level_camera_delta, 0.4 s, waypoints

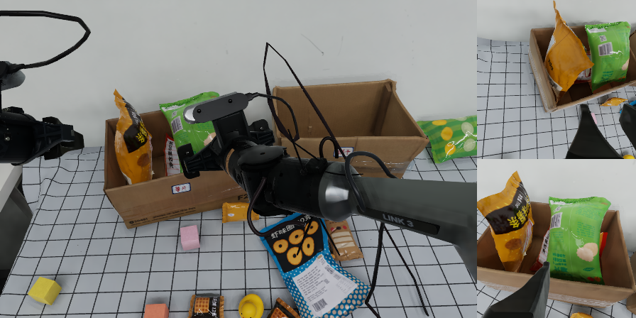R -48 408 426, -33 49 81, 92 -2 39, 99. L -269 343 364, 27 71 65, 96 -27 -10, 33. Camera 649, -2 73 68, 100 3 0

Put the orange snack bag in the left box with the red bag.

R500492497501499503501 L500500500500500500501
